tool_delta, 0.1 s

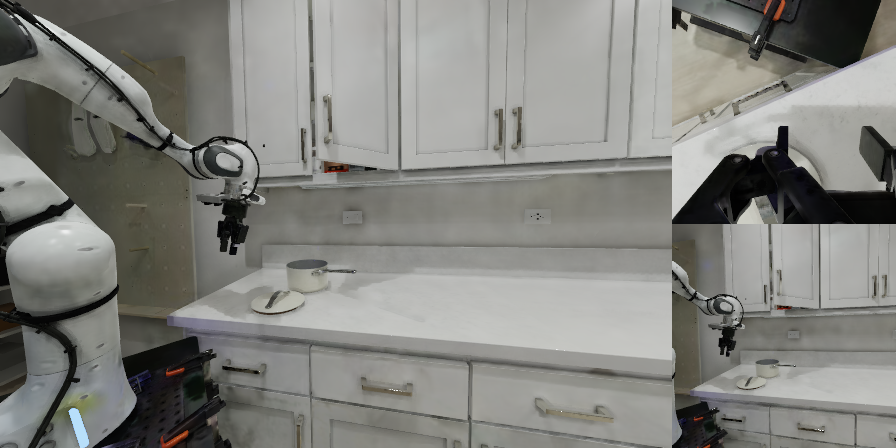R -359 118 694, -18 98 -10, -82 -9 56, 52. Camera 350, 0 5 100, 100 2 0

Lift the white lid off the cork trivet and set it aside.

R450485511505494489499
